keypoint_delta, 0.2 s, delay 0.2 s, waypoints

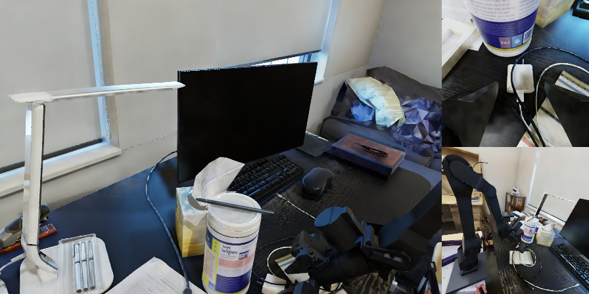R 187 551 471, -62 74 27, 39 -1 92, 65. Camera 591, 4 45 89, 100 -8 0

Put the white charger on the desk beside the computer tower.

R495508502498499495501499504
